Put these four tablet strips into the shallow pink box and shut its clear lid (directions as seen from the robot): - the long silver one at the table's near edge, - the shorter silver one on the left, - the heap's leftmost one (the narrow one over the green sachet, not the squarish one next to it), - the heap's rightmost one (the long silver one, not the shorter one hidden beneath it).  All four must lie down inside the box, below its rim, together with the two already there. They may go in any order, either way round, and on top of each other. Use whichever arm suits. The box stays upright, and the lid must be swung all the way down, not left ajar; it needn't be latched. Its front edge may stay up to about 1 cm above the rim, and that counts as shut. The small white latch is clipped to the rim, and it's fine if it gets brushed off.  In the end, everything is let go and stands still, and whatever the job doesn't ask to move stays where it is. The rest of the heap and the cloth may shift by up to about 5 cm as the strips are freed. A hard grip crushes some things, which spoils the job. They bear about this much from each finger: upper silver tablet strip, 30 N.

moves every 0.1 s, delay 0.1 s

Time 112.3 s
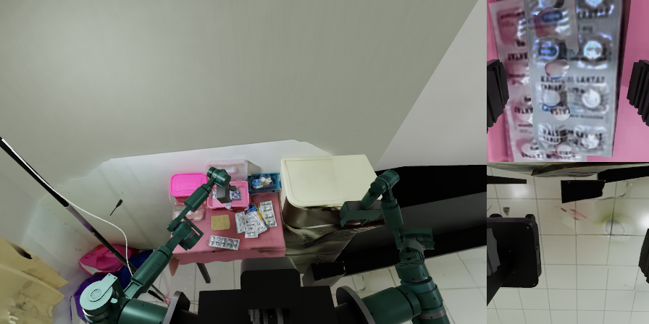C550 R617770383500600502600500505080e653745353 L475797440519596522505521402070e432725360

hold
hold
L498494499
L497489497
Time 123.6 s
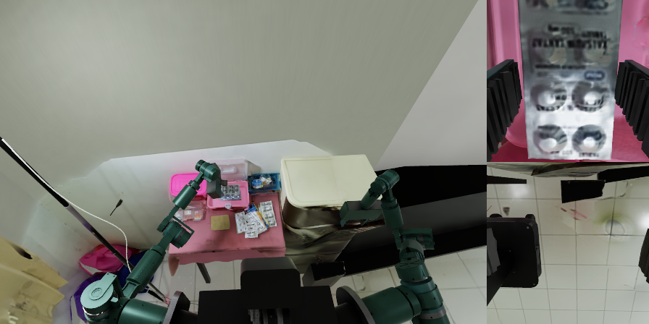C550 R617770383500600502600500505080e653745353 L466782439520595522506521402055e421728362

L505523506501499500500
L504518504
L504520504
L503515504
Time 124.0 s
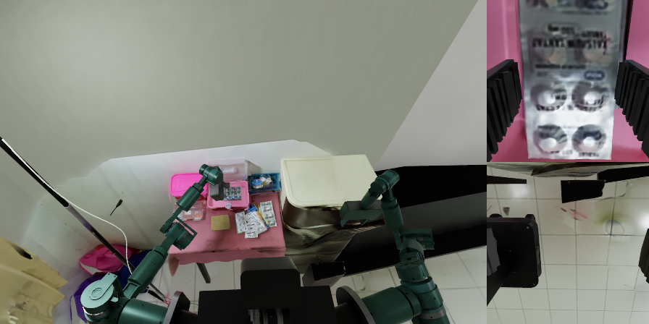C550 R617770383500600502600500505080e653745353 L468792441520595523507522403055e424729361

L502508502
L501503501500500500514
L501501500500500500510
hold
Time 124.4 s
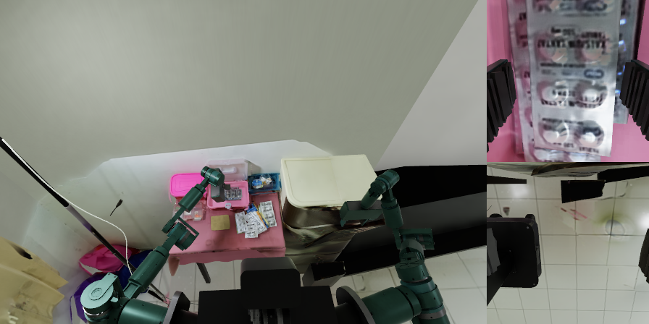C550 R617770383500600502600500505080e653745353 L469796442519595523507522403064e426728361

hold
hold
hold
hold
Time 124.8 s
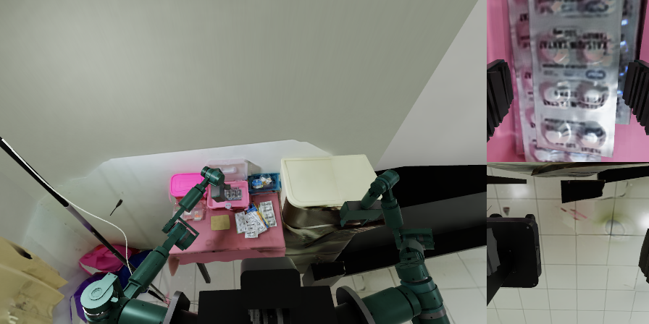C550 R617770383500600502600500505080e653745353 L469796442519595523507522403065e426728361

L499494499
L497488497
L494476494
L491465492
L497467489498492499500
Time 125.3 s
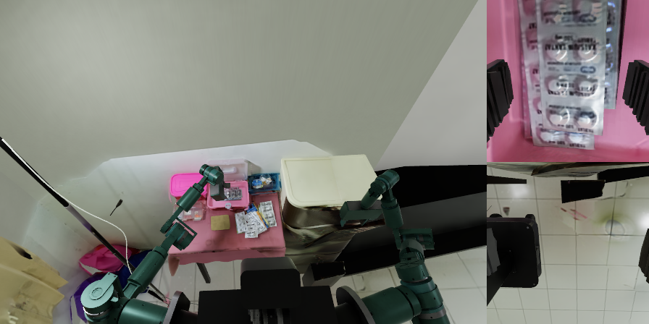C550 R617770383500600502600500505080e653745353 L468788440520595523506522403065e424729361

L504470487496484497500
L509471481497483496500
L512471477497482496500
L513472476496482496500e504499499
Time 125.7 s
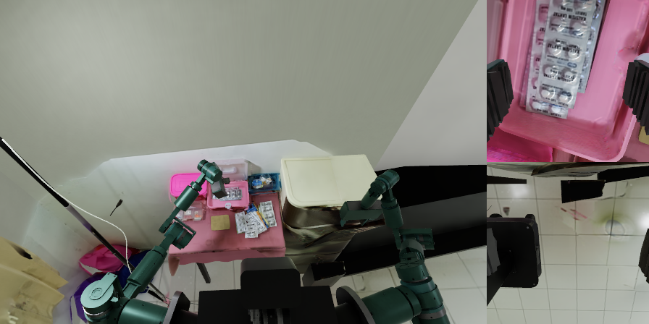C550 R617770383500600502600500505080e653745353 L470774434519595524530517406065e423729361

L513471476497483496500e505498500
L506484486499491498500
L501497497
hold
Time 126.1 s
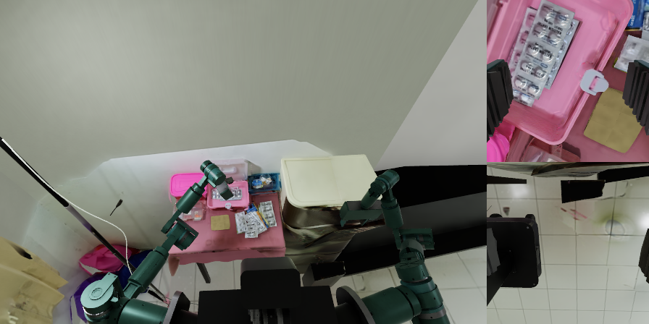C550 R617770383500600502600500505080e653745353 L475765426519595524548512413065e425729361

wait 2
L500501499e500500500
L501502499499497500500e500501500
L502505498498494499500e501502499
L503506496499492498500e500505497
L504508495499490498500e499506497
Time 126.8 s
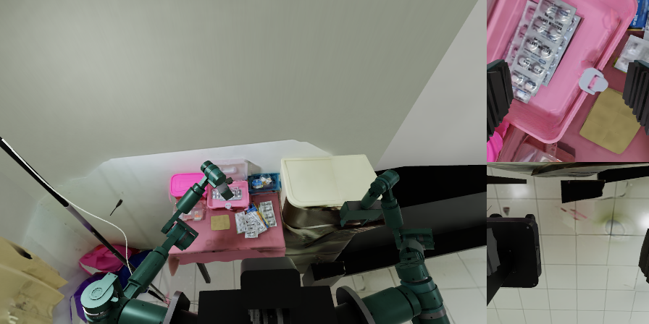C550 R617770383500600502600500505080e653745353 L475766425518595524554510416065e425729360

L505511494498488498500e500506496
L506512493498487497500e501507495
L507513492498485497500e500508495
L508514490497484497500e501508495
